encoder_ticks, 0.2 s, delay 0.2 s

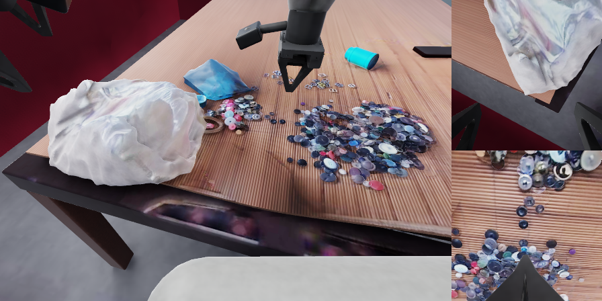R joints -117 29 -92 -90 49 52 -65, 461 -67 90, 0 0 -100, 98 -18 0, 0. L joints -104 109 -69 -132 14 16 -77, 350 311 199, 40 -1 -92, -92 1 -40, 89. Torso joints 200. Base. Camera 62 60 317, 70 0 -71, 0 -100 0
714,2383,998,1026,2609,2640,1306,0,865,3283,1261,547,2207,2230,1171,89,200,0,0,2048

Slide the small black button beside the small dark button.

714,2383,998,1027,2609,2640,1304,45,865,3283,1261,547,2207,2230,1171,89,200,0,0,2048
